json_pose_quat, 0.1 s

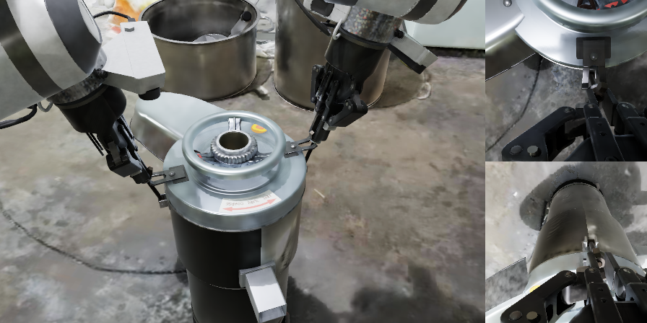R 455 -167 -26, -7 29 -96, -97 -24 0, 13. L 387 110 -27, 8 -27 -96, -98 -21 -2, 14. Camera -130 -3 428, 75 -5 -66, -8 -100 -1
{"right": {"position": [0.455, -0.167, -0.026], "rotation": [0.092, -0.777, 0.611, 0.116], "gripper": 0.013}, "left": {"position": [0.387, 0.110, -0.027], "rotation": [0.080, 0.770, -0.622, 0.117], "gripper": 0.014}}

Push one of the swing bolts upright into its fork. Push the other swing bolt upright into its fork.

{"right": {"position": [0.453, -0.159, -0.022], "rotation": [0.078, -0.782, 0.610, 0.100], "gripper": 0.000}, "left": {"position": [0.389, 0.102, -0.024], "rotation": [0.078, 0.781, -0.612, 0.099], "gripper": 0.000}}
